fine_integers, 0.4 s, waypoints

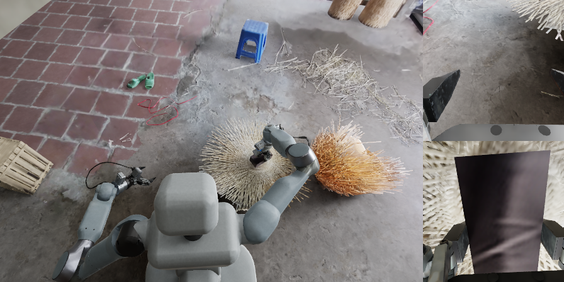R 529 -427 229, 0 0 -100, 89 46 0, 70. L 430 291 297, 59 -59 -56, -71 -71 0, 101. Camera -136 -48 1554, 52 -3 -85, -5 -100 1
52858,-42712,22928,16272,26841,38,7030,42954,29083,29717,23017,-9564,12295,10140

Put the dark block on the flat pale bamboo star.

52869,-42512,22928,16271,26869,93,10088,42963,29113,29756,23017,-9563,12290,10140
